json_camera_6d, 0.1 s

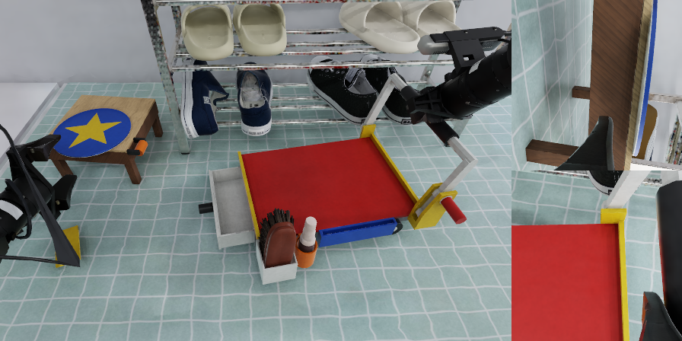R 287 -95 550, -10 16 98, 98 -14 12, 26. L -352 -17 585, 10 -61 79, 1 -79 -61, 80. Camera 538, -1 -69 -72
{"right": {"position": [0.287, -0.095, 0.550], "rotation": [-0.160, -0.976, 0.146, 0.982, -0.143, 0.121], "gripper": 0.026}, "left": {"position": [-0.352, -0.017, 0.585], "rotation": [-0.995, -0.063, 0.073, 0.005, -0.792, -0.610], "gripper": 0.080}}

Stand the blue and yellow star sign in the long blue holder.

{"right": {"position": [0.287, -0.095, 0.550], "rotation": [-0.161, -0.976, 0.145, 0.982, -0.144, 0.121], "gripper": 0.025}, "left": {"position": [-0.349, -0.023, 0.591], "rotation": [-0.995, -0.067, 0.075, 0.008, -0.791, -0.612], "gripper": 0.079}}
